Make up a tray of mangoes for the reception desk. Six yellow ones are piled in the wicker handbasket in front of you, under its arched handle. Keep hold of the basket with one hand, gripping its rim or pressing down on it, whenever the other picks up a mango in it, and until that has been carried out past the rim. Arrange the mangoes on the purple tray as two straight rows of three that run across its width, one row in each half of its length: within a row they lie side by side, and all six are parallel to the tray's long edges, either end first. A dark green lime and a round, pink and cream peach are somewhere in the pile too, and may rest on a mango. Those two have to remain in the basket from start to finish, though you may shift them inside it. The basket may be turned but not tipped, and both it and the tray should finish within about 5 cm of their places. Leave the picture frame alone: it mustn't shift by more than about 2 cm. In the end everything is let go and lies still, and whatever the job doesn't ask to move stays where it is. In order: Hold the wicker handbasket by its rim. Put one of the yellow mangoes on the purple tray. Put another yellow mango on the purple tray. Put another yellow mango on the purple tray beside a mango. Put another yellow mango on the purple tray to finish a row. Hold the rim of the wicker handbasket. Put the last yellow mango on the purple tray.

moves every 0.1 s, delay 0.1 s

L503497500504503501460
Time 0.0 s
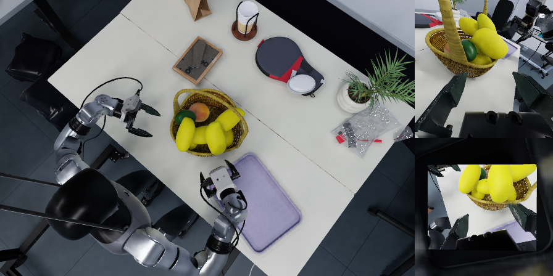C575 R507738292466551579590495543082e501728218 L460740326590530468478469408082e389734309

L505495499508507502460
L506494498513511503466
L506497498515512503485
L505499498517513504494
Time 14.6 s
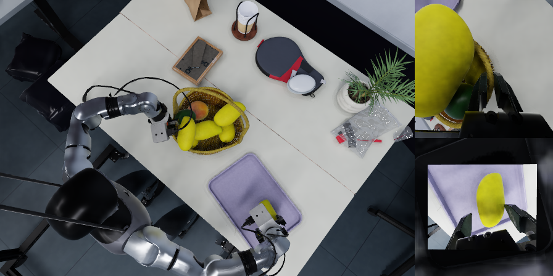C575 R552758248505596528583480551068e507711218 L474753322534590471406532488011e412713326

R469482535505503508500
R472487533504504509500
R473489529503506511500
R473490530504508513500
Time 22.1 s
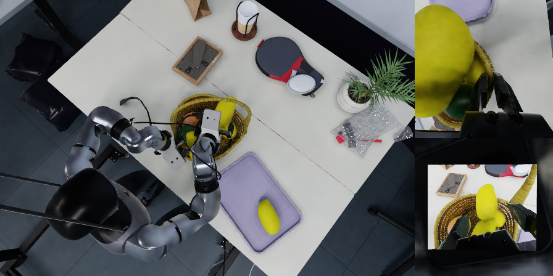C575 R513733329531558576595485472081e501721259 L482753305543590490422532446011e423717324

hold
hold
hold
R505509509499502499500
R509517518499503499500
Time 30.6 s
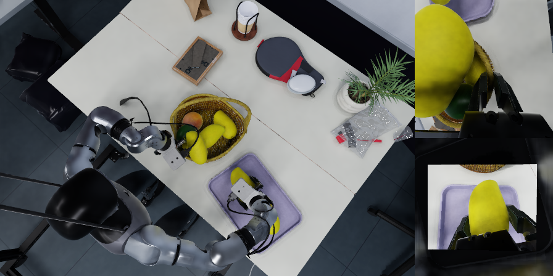C575 R533759282474576560569471566062e509717229 L482753305543590491422532446011e423717324

R502511500498498498490
R502511502
R502510500
R501509499
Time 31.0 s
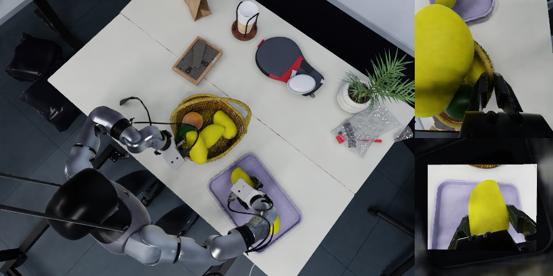C575 R534762282475577559567470567062e509718232 L482753305543590491422532446011e423717324

R500506499498499499514
R499503500498499499508
R499502500498499499506
R500503499
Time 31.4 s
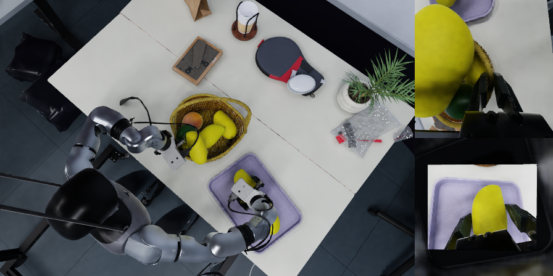C575 R534763282475577559567469568071e508719234 L482753305543590491422532446011e423717324

R499504499
R499503500
hold
hold
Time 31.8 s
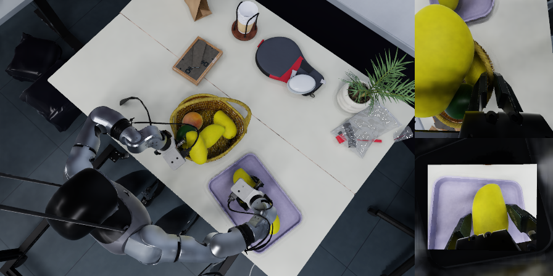C575 R534764282475578558567470568070e509719234 L482753305543590491422532446011e423717324

hold
hold
R501492496
R501483492
R496478493503500505500
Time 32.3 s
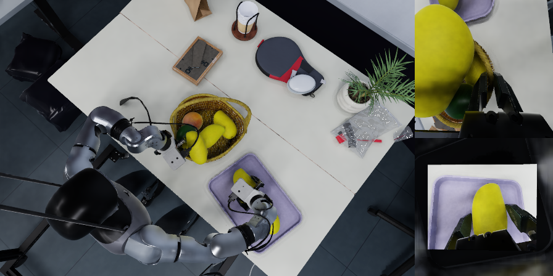C575 R535763281476579557566470569070e509718232 L482753305543590491422532446011e423717324

R491478497506501509500
R483475502508503513500
R478472503509504515500
R471469508511505518511
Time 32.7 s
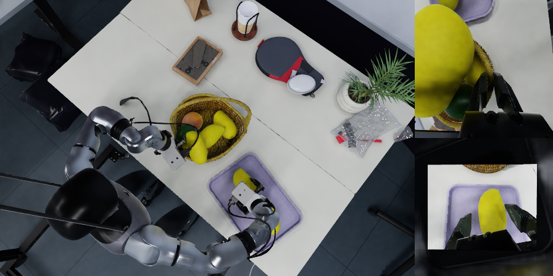C575 R531756279470574561570474566070e509715226 L482753305543590491422532446011e423717324

R467467513512505519511
R465467515512505519507
R465468517512504519500
R466470518512505519500
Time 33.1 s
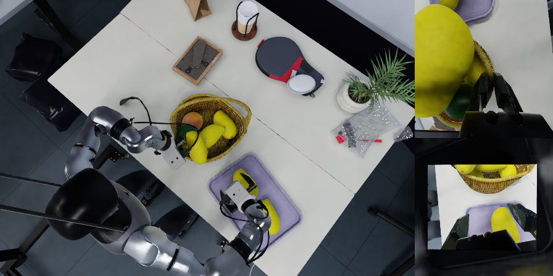C575 R520747282460559570578483560081e507711218 L482753305543590491422532446011e423717324

R469473518512505517500
R479480513508504512500
R483483513507503511500
R486486512507503510500
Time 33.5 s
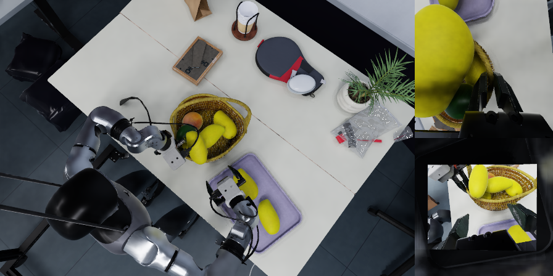C575 R510740288454543578583491554081e506710215 L482753305543590491422532446011e423717324

R486488511507503510500
R489490509506503508500
R492492508505503508500
R494494508504502507500
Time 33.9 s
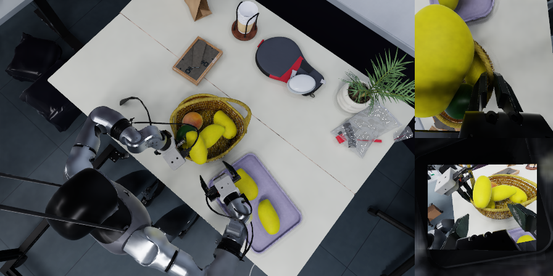C575 R505738291453534581586496551081e506711215 L482753305543590491422532446011e423717324

R495496508504502507500
R495497507504502506500
R495496507504502506500
R495497506504502506500
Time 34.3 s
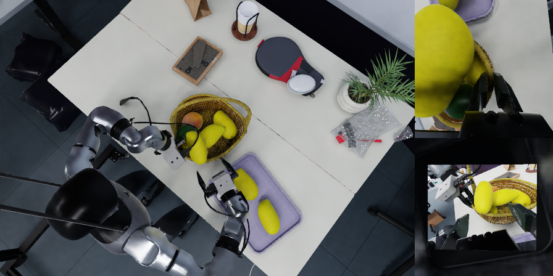C575 R503737294452527584587500550081e506713216 L482753305543590491422532446011e423717324

R496497504503501505500
R498498502502501503500
R500498500
R500498500
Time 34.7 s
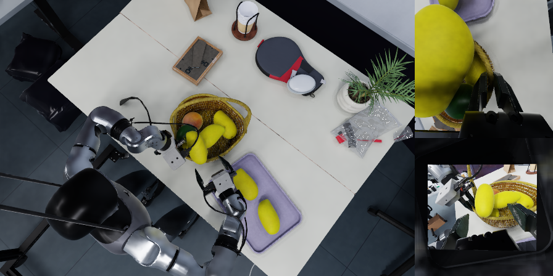C575 R502737296452523585587503549081e506714216 L482753305543590491422532446011e423717324

hold
R500498500
R500498500
R500497500
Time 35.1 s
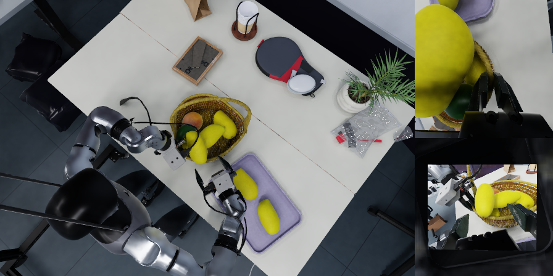C575 R502737296452523585587504548081e506715216 L482753305543590491422532446011e423717324

R500498500
hold
hold
hold
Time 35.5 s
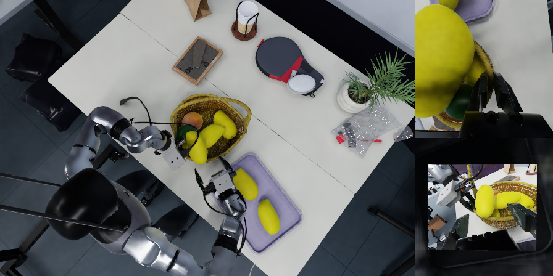C575 R502736296452522585587503548081e506715216 L482753305543590491422532446011e423717324

hold
R494503510
R487506520499499501500
R481510526
R481515526496499499500
R483514524497499498500
